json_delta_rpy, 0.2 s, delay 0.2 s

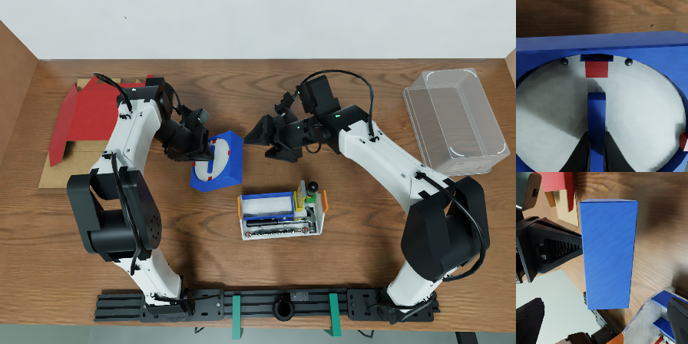R 353 61 176, 1 82 -57, -3 -57 -82, 84. L 352 190 126, -4 -51 -86, -3 -86 51, 10. Camera 32 53 820, 37 2 -93, 0 -100 -2

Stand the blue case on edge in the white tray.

{"right": {"position": {"x": 0.3, "y": 0.9, "z": -2.2}, "rotation": {"roll": -0.1, "pitch": 0.4, "yaw": 0.1}}, "left": {"position": {"x": -0.7, "y": -0.1, "z": -0.1}, "rotation": {"roll": -0.1, "pitch": 0.3, "yaw": 0.0}, "grip": 0.00}}
